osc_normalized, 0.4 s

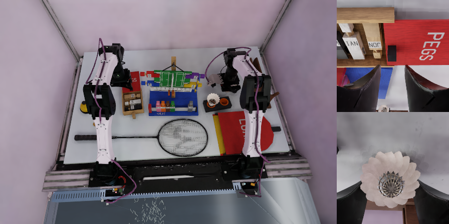R 465 -334 19, 0 -3 -100, 99 11 0, 62. L 468 233 79, 0 0 -100, 100 9 0, 34. Camera -184 38 978, 47 -1 -88, -4 -100 -2

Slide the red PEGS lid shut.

[0.000, 0.000, 0.000, 0.000, 0.000, 0.000, -0.43, 0.028, 0.014, -0.063, 0.003, -0.010, 0.026, 0.21]
